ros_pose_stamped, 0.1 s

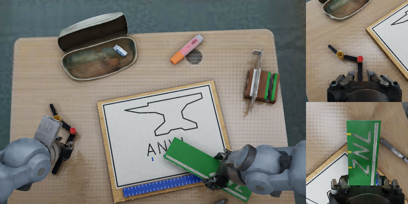R 290 -112 60, 16 27 -95, -85 52 1, 66. L 381 278 67, 33 -11 -94, -45 -89 -5, 30. Camera 110 50 1324, 28 -1 -96, -4 -100 0
right_pose: {position: {x: 0.2895, y: -0.1120, z: 0.0595}, orientation: {x: -0.484, y: 0.861, z: 0.080, w: 0.136}}
right_gripper: {position: 0.0660}
left_pose: {position: {x: 0.3811, y: 0.2780, z: 0.0667}, orientation: {x: 0.957, y: -0.231, z: 0.176, w: 0.014}}
left_gripper: {position: 0.0304}

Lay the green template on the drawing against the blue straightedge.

right_pose: {position: {x: 0.2961, y: -0.0831, z: 0.0605}, orientation: {x: -0.554, y: 0.818, z: 0.085, w: 0.131}}
right_gripper: {position: 0.0537}
left_pose: {position: {x: 0.3810, y: 0.2788, z: 0.0666}, orientation: {x: 0.957, y: -0.229, z: 0.176, w: 0.014}}
left_gripper: {position: 0.0301}
